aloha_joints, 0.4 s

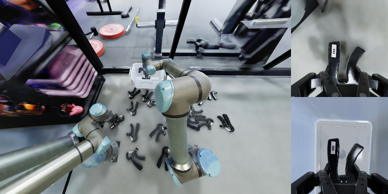R joints 107 -45 70 -115 -90 108, 682 38 44, 0 0 -100, 100 -1 0, 58. L joints 53 -118 162 -134 -91 9, 223 302 17, 0 -1 -100, 71 70 0, 59. Camera 78 5 763, 48 5 -88, 5 -100 -3
[0.923, -2.064, 2.825, -2.343, -1.584, 0.157, 0.68, 1.865, -0.784, 1.226, -2.012, -1.578, 1.889, 0.67]

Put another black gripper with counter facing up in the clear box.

[0.923, -2.064, 2.825, -2.343, -1.584, 0.157, 0.21, 1.866, -0.771, 1.238, -2.037, -1.578, 1.890, 0.83]
